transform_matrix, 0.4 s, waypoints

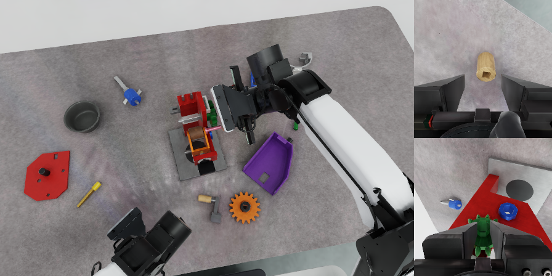R 456 -81 186, 31 53 -79, -90 -9 -42, 18. L 205 123 56, 22 12 -97, -48 88 -1, 48. Camera 162 1 748, 38 -6 -92, -16 -99 0
right matrix: 0.291 -0.904 0.313 0.456 -0.841 -0.085 0.534 -0.081 -0.456 -0.419 -0.785 0.186; gripper: 0.018
left matrix: -0.847 -0.483 0.222 0.205 -0.469 0.876 0.116 0.123 -0.250 -0.006 -0.968 0.056; gripper: 0.048

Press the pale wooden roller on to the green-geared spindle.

right gripper: 0.000
left matrix: -0.843 -0.489 0.225 0.211 -0.474 0.872 0.119 0.128 -0.255 -0.007 -0.967 0.030; gripper: 0.049
